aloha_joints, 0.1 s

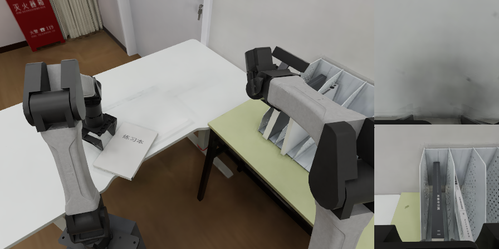R joints 26 114 96 -31 52 42, 488 -138 214, 72 -52 -45, -59 -81 -1, 39. L joints 28 119 74 -40 -9 -58, 322 410 8, 0 18 -98, 100 -7 -2, 73. Camera -119 -4 716, 64 17 -75, 27 -96 2
[0.486, 2.074, 1.284, -0.700, -0.159, -1.006, 0.99, 0.461, 1.983, 1.682, -0.535, 0.907, 0.727, 0.53]

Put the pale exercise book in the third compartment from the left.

[0.469, 2.060, 1.265, -0.692, -0.161, -1.033, 1.00, 0.506, 1.950, 1.643, -0.538, 0.894, 0.849, 0.80]
